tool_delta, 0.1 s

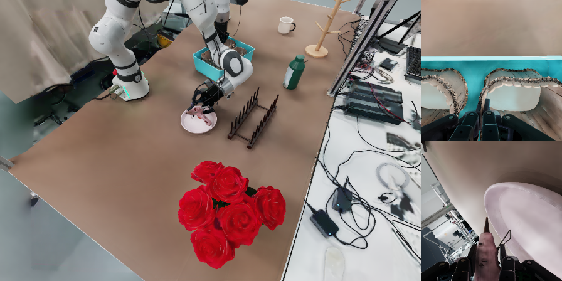R -100 708 685, -79 40 -47, 57 76 -31, 33. L 53 687 1209, 1 100 2, 71 -2 71, 4. Camera 776, -1 81 58, 100 2 0

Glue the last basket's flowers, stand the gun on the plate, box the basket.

R499506501499499501468 L500500500500500500496
